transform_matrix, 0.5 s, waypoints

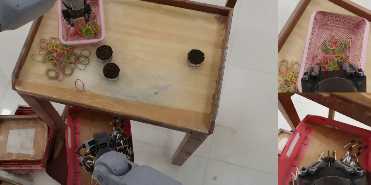R 323 248 35, 33 47 -82, 82 -57 0, 2. L 587 508 229, 12 18 -98, 82 -57 0, 42. Camera 144 -44 1193, 33 22 -92, 56 -83 0
right matrix: 0.465 0.823 0.327 0.323 0.673 -0.569 0.473 0.248 0.575 -0.001 -0.818 0.035; gripper: 0.002
left matrix: 0.560 0.819 0.122 0.587 0.798 -0.573 0.183 0.508 0.220 -0.005 -0.975 0.229; gripper: 0.042

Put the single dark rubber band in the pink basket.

right matrix: 0.466 0.822 0.327 0.324 0.673 -0.569 0.473 0.248 0.575 0.000 -0.818 0.036; gripper: 0.020
left matrix: 0.559 0.820 0.123 0.587 0.799 -0.572 0.184 0.508 0.221 -0.004 -0.975 0.229; gripper: 0.053
